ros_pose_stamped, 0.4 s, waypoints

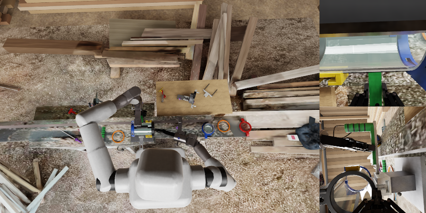R 294 24 121, 33 94 -9, -7 -7 -100, 0. L 396 128 118, -24 0 -97, 1 100 -1, 24. Camera 55 -8 1349, 32 0 -95, -3 -100 -1
right_pose: {position: {x: 0.2937, y: 0.0244, z: 0.1212}, orientation: {x: -0.724, y: 0.140, z: -0.098, w: 0.669}}
right_gripper: {position: 0.0000}
left_pose: {position: {x: 0.3959, y: 0.1277, z: 0.1178}, orientation: {x: -0.003, y: -0.993, z: 0.003, w: 0.119}}
left_gripper: {position: 0.0240}

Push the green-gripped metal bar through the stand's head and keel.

right_pose: {position: {x: 0.2940, y: 0.0243, z: 0.1210}, orientation: {x: -0.724, y: 0.140, z: -0.098, w: 0.668}}
left_pose: {position: {x: 0.3814, y: 0.1276, z: 0.1178}, orientation: {x: -0.003, y: -0.993, z: 0.004, w: 0.119}}
left_gripper: {position: 0.0000}
